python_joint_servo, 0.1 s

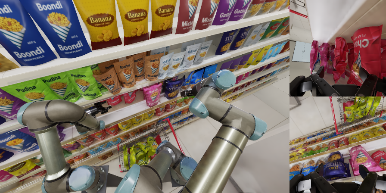R joints 44 -127 111 -96 -70 -42, 373 -366 425, 48 0 -87, -1 100 0, 87. L joints 93 -51 128 -235 -142 12, 549 253 153, 61 -76 -24, 76 64 -10, 87. Camera -61 -57 972, 63 -3 -77, -7 -100 -2
right.servo_j([0.768, -2.216, 1.938, -1.670, -1.224, -0.725])
right.gripper.move(0.087)
left.servo_j([1.615, -0.892, 2.227, -4.101, -2.481, 0.213])
left.gripper.move(0.087)

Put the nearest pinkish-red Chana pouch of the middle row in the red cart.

left.servo_j([1.686, -0.804, 2.110, -4.292, -2.416, 0.080])
